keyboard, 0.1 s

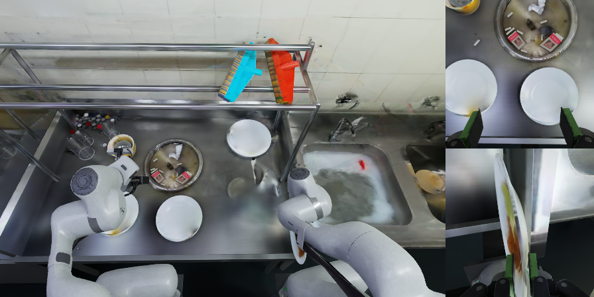R 353 1075 344, 25 94 -22, 97 -24 4, 18. L -339 855 440, 0 89 46, 100 -3 5, 88. Camera 1250, 0 82 57, 100 0 0

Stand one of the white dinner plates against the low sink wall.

R> d1 r2 z11
